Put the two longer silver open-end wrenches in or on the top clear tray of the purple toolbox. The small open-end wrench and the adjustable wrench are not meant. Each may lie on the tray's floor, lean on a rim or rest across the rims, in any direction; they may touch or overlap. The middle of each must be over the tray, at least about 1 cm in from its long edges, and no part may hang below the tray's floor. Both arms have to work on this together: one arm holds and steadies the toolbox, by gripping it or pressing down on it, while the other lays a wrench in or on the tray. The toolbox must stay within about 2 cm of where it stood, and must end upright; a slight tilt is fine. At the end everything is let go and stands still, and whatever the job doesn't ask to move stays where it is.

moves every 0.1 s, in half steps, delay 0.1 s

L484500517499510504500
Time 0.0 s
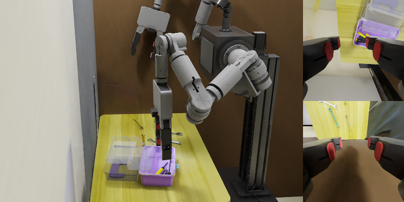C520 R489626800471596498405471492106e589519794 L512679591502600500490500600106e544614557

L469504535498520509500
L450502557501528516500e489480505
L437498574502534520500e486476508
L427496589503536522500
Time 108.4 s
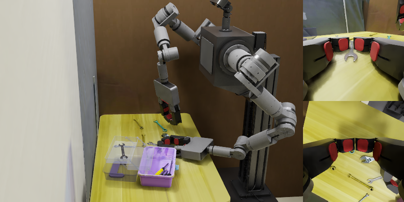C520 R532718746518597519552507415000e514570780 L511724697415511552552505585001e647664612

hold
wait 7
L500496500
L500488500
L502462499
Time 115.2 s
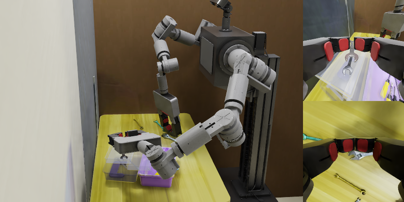C520 R531730731518597518553506415000e513590771 L467684636470528591595505530001e564626543

R500504500
R500504500
R499504498
R499504498
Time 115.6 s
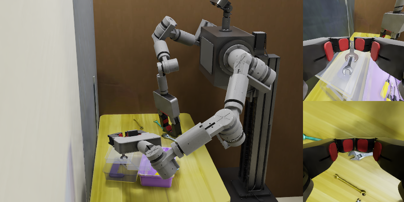C520 R531730731518597518553506415000e513590771 L467684636470528591595505530001e564626543

R500504500
R500500500
R500500500
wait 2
R497498497
R492494494498498501500
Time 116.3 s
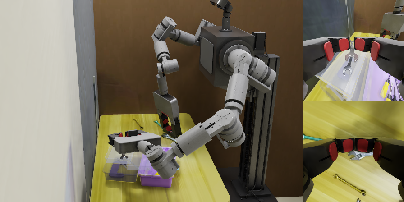C520 R531731731518597518553506415000e513591771 L467684636470528591595505530001e564626543

R486496490496492499500
R479500486496490499500
R478502482496492499500
R478500482494490500500
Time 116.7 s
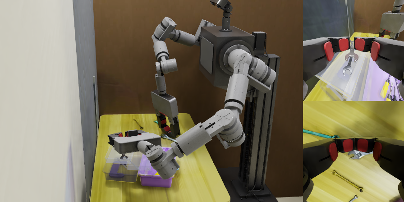C520 R528730728517597517557504418000e513592771 L467684636470528591595505530001e564626543

R481500485496492499500
R484502488498494501500
R498492499
R508482506
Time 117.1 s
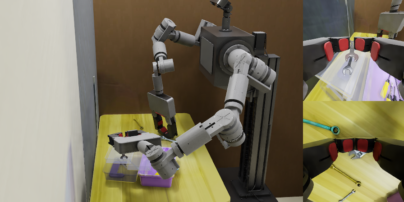C520 R524730726516598515561502421000e513593771 L467684636470528591595505530001e564626543

R506488505e503470497
Re505476494
hold
hold
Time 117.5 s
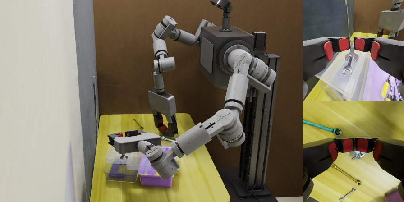C520 R524728726515598515562502421000e513589771 L467684636470528591595505530001e564626543

hold
R500478500
R500456500
R500432485496504499500e510430505
R496416472491510498500e514414510
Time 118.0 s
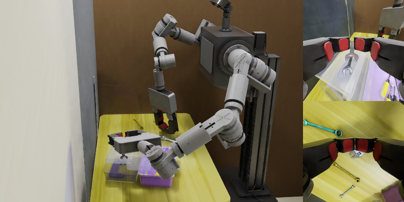C520 R525722726516598515561502421000e513585772 L467684636470528591595505530001e564626543

R493426437480522498500
R491440409472534498500
R490444397470538499500e505444532
R490446397471536500500e516436524
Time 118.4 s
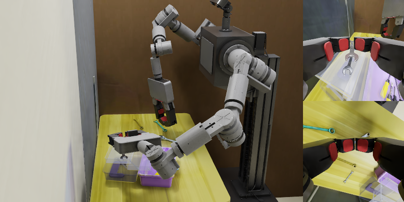C520 R523707711518598496546488412000e514572777 L467684636470528591595505530001e564626543

R488456393471534502500
R490464392471532502500
R492480390475526501500
R495494387477520501500e523488460
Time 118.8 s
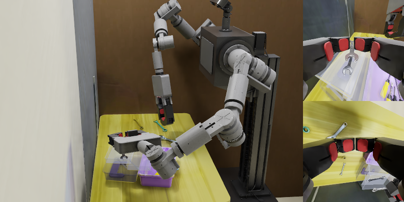C520 R522699688514595472523469408000e517563780 L467684636470528591595505530001e564626543

R496498384477518501500e529488450
R496498384478520503500
R496506390480520502500
R495510395482516501500
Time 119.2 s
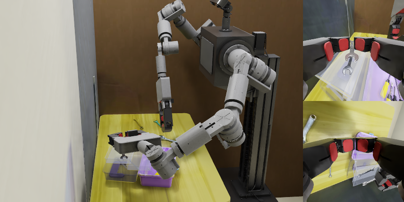C520 R520698663507589454509454412000e520564772 L467684636470528591595505530001e564626543

R498534432488510502500
R496556466492506502500
R500552485
R501540496
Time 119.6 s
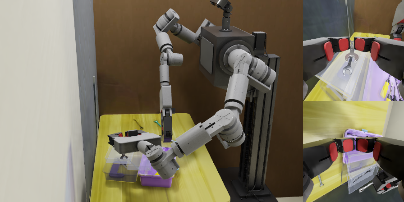C520 R520706651503585447503447415000e515579770 L467684636470528591595505530001e564626543

R500520500
R501506502
hold
hold
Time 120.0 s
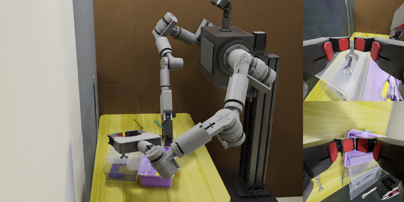C520 R520710650503585447503447415000e514585770 L467684636470528591595505530001e564626543

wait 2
R500502500
R500504500
R500506500
R500506500
R500508500
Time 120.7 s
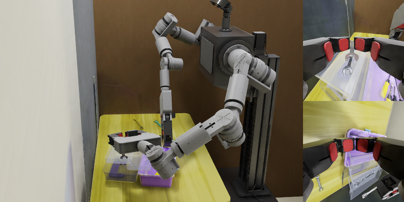C520 R520710650502585447503447415000e514585770 L467684636470528591595505530001e564626543

R500508500
R500508500
R500506500
R500504500
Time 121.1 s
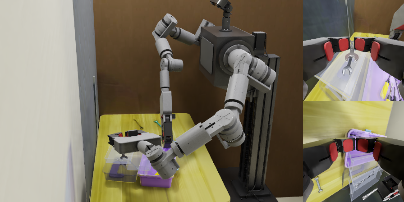C520 R520711650502584446503446416000e514587770 L467684636470528591595505530001e564626543

hold
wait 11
L501512498496506499499
L502524493491512498499
L503526495491514498499
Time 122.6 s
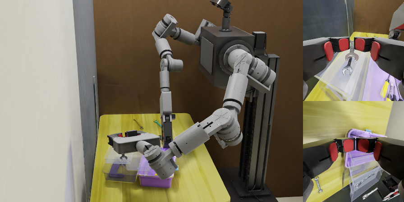C520 R520711650502584446503446416000e514587770 L467685635472530591596505528001e561626545

L505526496491514498499
L504526499496508499499e462510541
L501528502e480522531
L503530503
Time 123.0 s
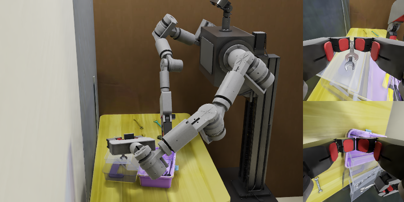C520 R520711650502584446503446416000e514587770 L467690634479534592598506521001e551625554

R501500502 L502524501
L501514502
L501508502
L500504500500500500531
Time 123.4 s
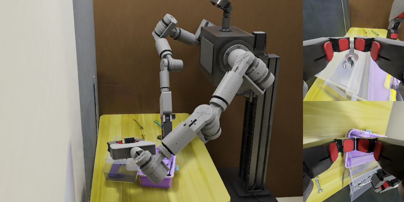C520 R520711650502584446503446416000e514587770 L468694635479533592598505520001e548627558

L500500500501500502531
L500500500500500500529
L500500500500500500500
hold
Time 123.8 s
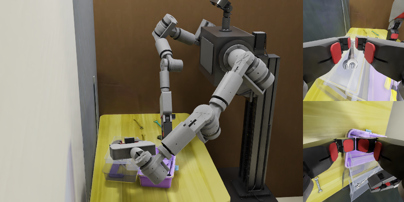C520 R520711650502584446503446416000e514587770 L467694635479533592598505521037e548628558

hold
L500500500500500500507
L500500500500500500523
L500502500500500500507
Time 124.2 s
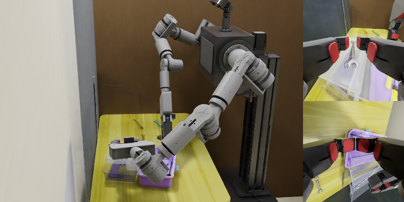C520 R520711650502584446503446416000e514587770 L467693635478533592598506521039e548627558

hold
L500500500500500500506
L500500500500500500511
L500500500500500500507
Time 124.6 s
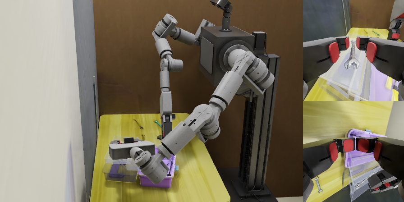C520 R520711650502584446503446416000e514587770 L466693635478533592598506521038e548627558

hold
L500500500500500500506
L500500500500500500515
L500500500500500500508
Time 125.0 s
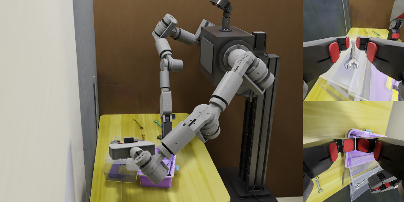C520 R520711650502584446503446416000e514587770 L466693635478533592598506521038e548627558

hold
L500500500500500500506
L500500500500500500515
L500500500500500500508
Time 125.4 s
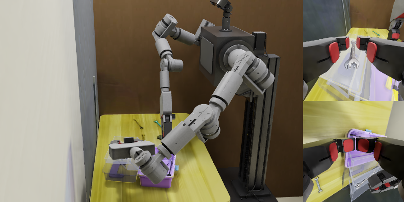C520 R520711650502584446503446416000e514587770 L466693635478533592598506521038e548627558

hold
L500500500500500500505
L500500500500500500516
L500500500500500500509
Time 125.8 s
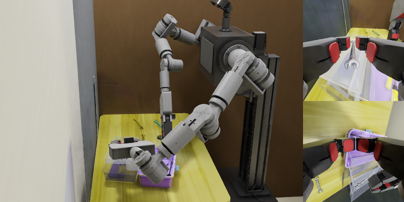C520 R520711650502584446503446416000e514587770 L466693635478533592598506521034e548627558

hold
hold
L500500500500500500516
L500500500500500500508
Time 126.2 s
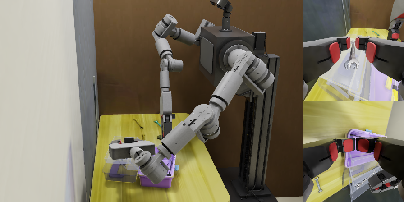C520 R520711650502584446503446416000e514587770 L466693635478533592598506521035e548627558

hold
hold
L500500500500500500515
L500500500500500500513
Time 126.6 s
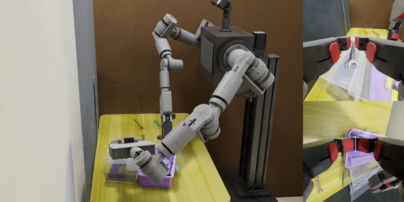C520 R520711650502584446503446416000e514587770 L467693635478533592598506521033e548627558

hold
hold
L500498500500500500516
L500498500500500500508
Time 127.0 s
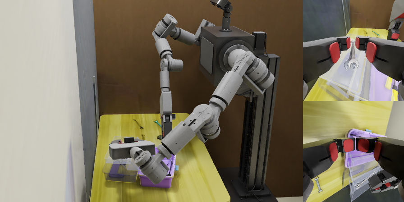C520 R520711650502584446503446416000e514587770 L467693635479533592598506521035e548627558

L500488500500500500488
L500476500500500500495
L499460498500500500540
L499450498500500500540
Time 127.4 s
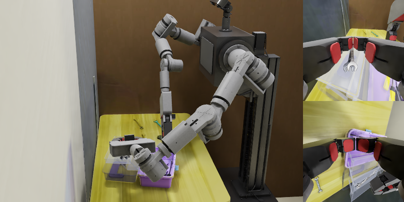C520 R520711650502584446503446416000e514587770 L468690636480533592598505520031e551626554

R500480500 L516438491500500500540
R500460500 L534428481500500500540
R498434509e511430509 L533438479498498501525
R498418520e514412519 L528448481498498501540
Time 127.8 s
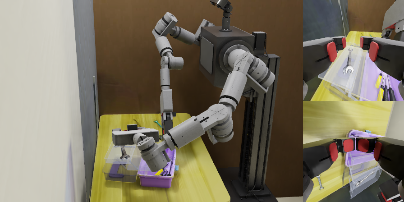C520 R520707651502585447504447415000e514582772 L472676634480533592598506519083e559622545

R494416535 L521462487500500500507
R492420548 L512474492500500500515
R496432547 L507488496
R496438541 L502496499
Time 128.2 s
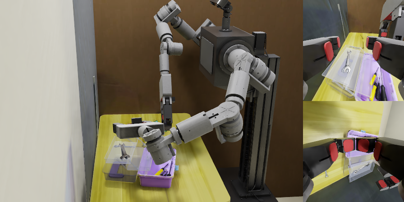C520 R519690659502585447504447415000e516565779 L476669631479533592598506520106e566618539

R497454530
R496468520
R498484509
R502496501
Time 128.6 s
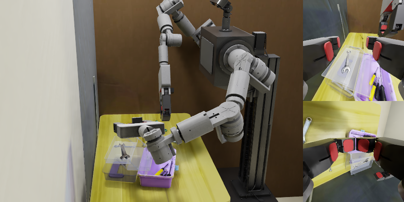C520 R518682665502585447504447415000e519555784 L476669631479533592598506520106e566618539

hold
hold
hold
hold
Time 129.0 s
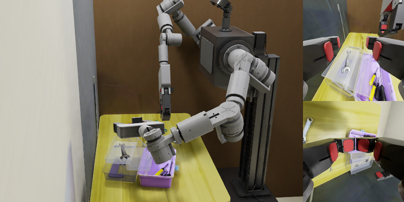C520 R519681665502585447503447415000e520555785 L476669631479533592598506520106e566618539

hold
hold
hold
hold
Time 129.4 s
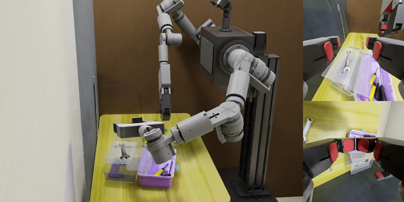C520 R519681665502585447503447415000e520555785 L476669631479533592598506520106e566618539

hold
hold
hold
hold
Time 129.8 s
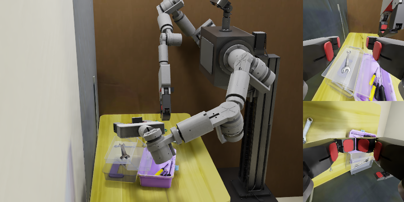C520 R519681665502585447503447415000e520555785 L476669631479533592598506520106e566618539

hold
hold
hold
hold
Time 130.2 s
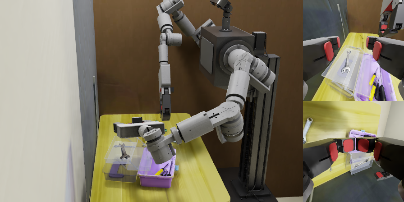C520 R519681665502585447503447415000e520555785 L476669631479533592598506520106e566618539

done
